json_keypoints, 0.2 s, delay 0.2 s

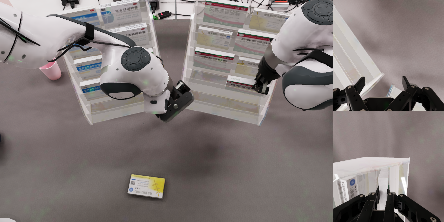R 459 -275 161, 24 3 -97, -94 27 -22, 18. L 446 -7 54, 20 -28 -94, -54 77 -34, 89. Camera -23 2 799, 52 3 -86, 0 -100 -4
{"right": {"points": [429.5, -278.5, 277.0, 476.3, -279.7, 164.9, 440.9, -269.3, 156.4]}, "left": {"points": [422.0, 26.8, 166.8, 416.8, 34.9, 35.5, 475.6, -48.4, 72.9]}}

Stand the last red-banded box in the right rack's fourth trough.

{"right": {"points": [426.6, -280.4, 274.2, 474.0, -280.8, 162.4, 438.6, -270.3, 153.8]}, "left": {"points": [422.8, 23.1, 156.9, 417.0, 30.9, 25.6, 475.6, -52.4, 62.8]}}
